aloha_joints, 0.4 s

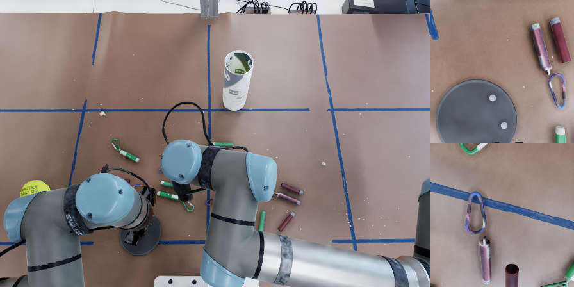R joints 19 -41 90 -116 90 -32, 366 -83 53, 11 -39 -91, 96 28 0, 12. L joints -16 -114 -112 -90 -101 -153, 261 148 56, 0 0 -100, 96 -28 0, 22. Camera 186 -20 795, 35 -1 -94, -2 -100 1
[-0.288, -1.982, -1.948, -1.571, -1.764, -2.674, 0.25, 0.328, -0.720, 1.568, -2.021, 1.575, -0.553, 0.13]

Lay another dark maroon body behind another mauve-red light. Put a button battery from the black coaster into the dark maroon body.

[-0.283, -1.976, -1.942, -1.579, -1.762, -2.676, 0.26, 0.326, -0.717, 1.559, -2.027, 1.563, -0.558, 0.00]
